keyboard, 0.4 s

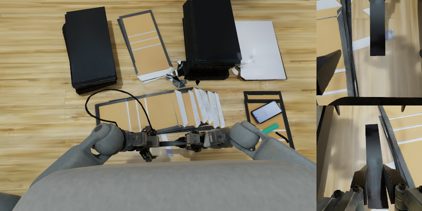R 113 803 69, -70 72 -3, -4 -1 100, 22. L 21 791 64, 54 84 2, 4 0 -100, 101. Camera 946, 3 95 30, 100 -3 0

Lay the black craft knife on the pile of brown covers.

R> d52 f2 s2 e12 j1 x22 L> a17 r55 s1
